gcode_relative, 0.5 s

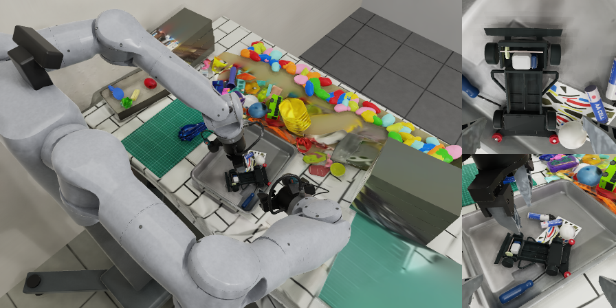R 357 -353 188, 34 72 -60, 91 -43 -1, 78. L 402 -199 99, 16 -16 -97, 59 81 -4, 68. Camera -79 -604 1050, 41 39 -82, 69 -73 0

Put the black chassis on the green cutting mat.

T2 G91 G1 X0.1 Y-8.8 Z-3.4 A-0.5 B-0.8 C-1.3 S68.2
